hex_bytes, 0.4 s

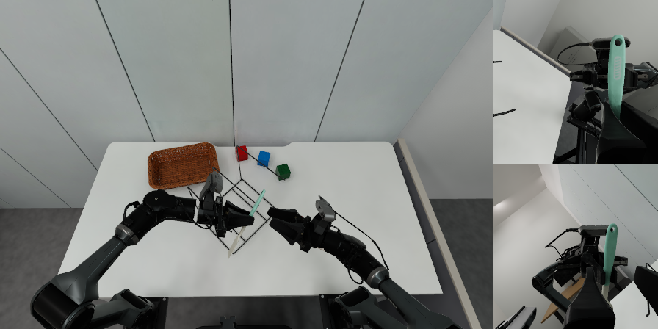R 79 650 274, -90 -33 28, 0 64 77, 51. L 14 660 276, 97 24 -4, 12 -60 -79, 13. Camera 1067, 1 83 55, 100 -2 0

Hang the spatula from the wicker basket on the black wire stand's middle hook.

7FF7FC8008008008007FC800800800800800800E93
